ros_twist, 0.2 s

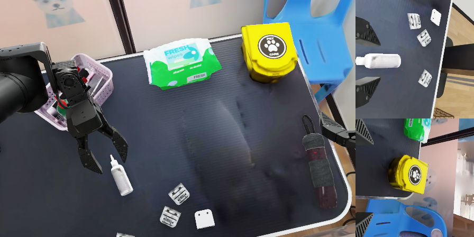R 370 -358 174, 78 19 -60, 24 -97 1, 108. L 322 194 70, -59 -21 -78, -34 94 0, 57. Camera 161 45 815, 33 -4 -94, -13 -99 0

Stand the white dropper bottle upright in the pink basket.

right_twist: {linear: {x: 0.000, y: 0.000, z: 0.000}, angular: {x: 0.00, y: 0.00, z: 0.00}}
right_gripper: {position: 0.108}
left_twist: {linear: {x: -0.042, y: -0.020, z: -0.130}, angular: {x: 0.00, y: 0.00, z: 0.00}}
left_gripper: {position: 0.057}
